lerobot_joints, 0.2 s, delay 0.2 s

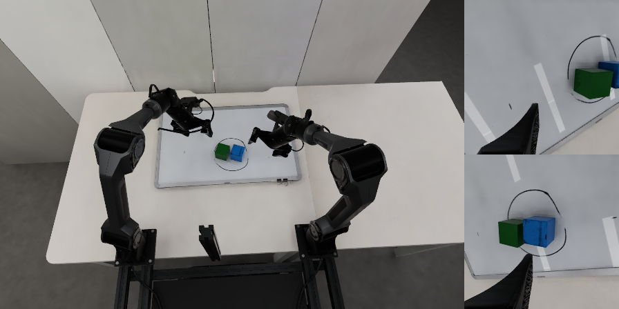R joints 14 94 -50 29 34 12, 313 -142 140, 20 37 -91, -28 -86 -42, 98. L joints -17 118 -86 -26 58 14, 383 93 135, -2 -38 -92, -29 -88 37, 98. Camera -158 -10 998, 46 -2 -89, -4 -100 0
{"right_j1.pos": 13.6, "right_j2.pos": 93.6, "right_j3.pos": -50.1, "right_j4.pos": 29.4, "right_j5.pos": 33.9, "right_j6.pos": 12.2, "right_grip.pos": 99, "left_j1.pos": -17.3, "left_j2.pos": 117.7, "left_j3.pos": -86.1, "left_j4.pos": -26.2, "left_j5.pos": 58.3, "left_j6.pos": 14.1, "left_grip.pos": 98}

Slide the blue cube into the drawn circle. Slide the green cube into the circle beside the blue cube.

{"right_j1.pos": 13.5, "right_j2.pos": 93.3, "right_j3.pos": -50.1, "right_j4.pos": 28.9, "right_j5.pos": 34.5, "right_j6.pos": 12.7, "right_grip.pos": 99, "left_j1.pos": -17.0, "left_j2.pos": 117.4, "left_j3.pos": -86.3, "left_j4.pos": -26.2, "left_j5.pos": 57.8, "left_j6.pos": 13.9, "left_grip.pos": 99}
